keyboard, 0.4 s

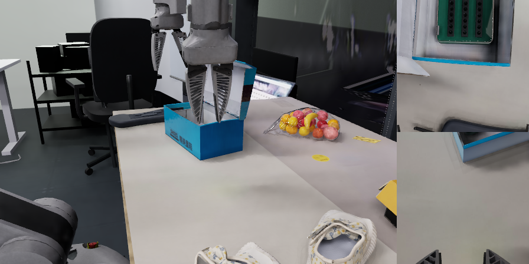R 21 198 629, 1 100 9, 98 -2 18, 35. L -85 155 1031, 7 99 -11, -85 0 -53, 103. Camera 358, 0 35 94, 100 0 0

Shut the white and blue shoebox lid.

R> a2 r3 s49 k2 e6 j4 L> d43 r14 s14 i1 e3
